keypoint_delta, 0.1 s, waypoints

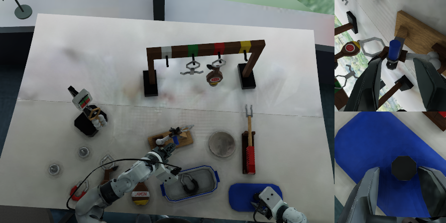R 327 1109 109, -45 76 46, 72 0 69, 45. L 17 1015 266, 51 63 58, -63 74 -26, 36. Camera 1132, 1 93 37, 100 -1 0

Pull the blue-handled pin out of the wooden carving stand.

R499499500502502500502501500 L506495504494494510492503503
